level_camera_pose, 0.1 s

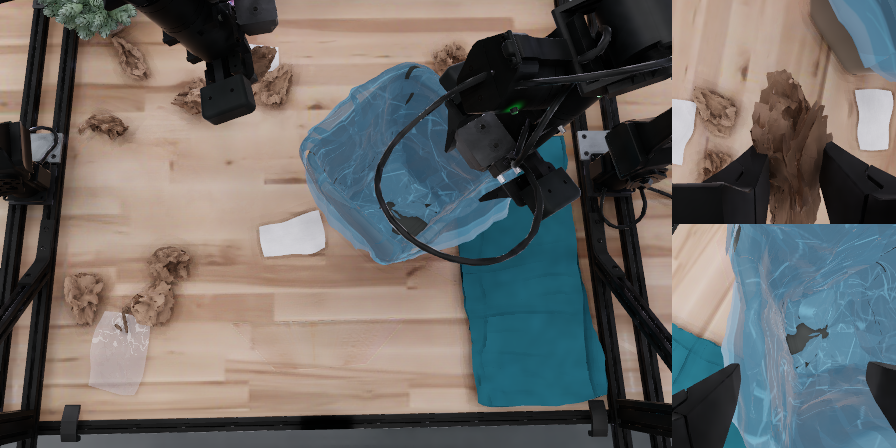R 158 599 215, -33 93 -18, -52 -2 85, 64. L -100 609 344, 34 94 6, 18 -1 -98, 20. Camera 875, 1 97 24, 100 -1 0
R539650304467593482448498585064 L475652336534594506518499402020

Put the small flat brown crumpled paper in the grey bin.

R543649319464592486479506598064 L483649332542591504516497401000
